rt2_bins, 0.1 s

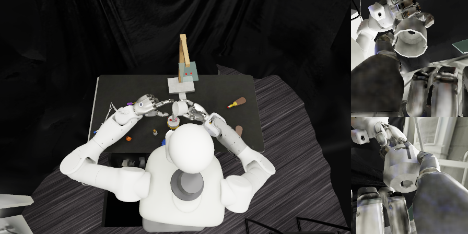R 382 37 347, -31 87 39, -87 -43 26, 71, tips -51 -61 203, -49 -146 202, -17 -80 100, 3 -81 93, 21 -87 83. L 385 107 382, 31 -87 -39, 39 -26 88, 89, tips -48 55 200, -49 159 199, -13 80 100, 8 81 93, 26 87 83. Camera 1 43 1275, 35 2 -94, 9 -100 1

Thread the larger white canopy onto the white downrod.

0 128 128 128 128 128 128 180 128 128 128 128 128 128 128 128 128 128 128 128 128 128 128 128 125 127 128 128 128 11 128 128 128 128 128 128 128 128 128 128 128 128 128 128 128
